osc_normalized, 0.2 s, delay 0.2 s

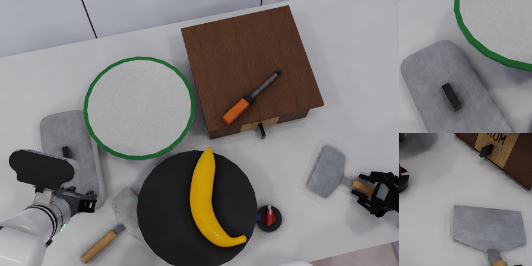R 249 -354 24, 59 37 -72, 72 -64 26, 30. L 360 195 93, 39 -17 -91, -46 -89 -3, 29. Camera 109 27 1024, 32 -8 -94, -25 -97 0

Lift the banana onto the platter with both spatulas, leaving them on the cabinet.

[-0.005, 0.004, -0.004, -0.005, 0.004, 0.008, 0.02, -0.120, -0.001, -0.044, -0.004, -0.102, -0.194, 0.02]
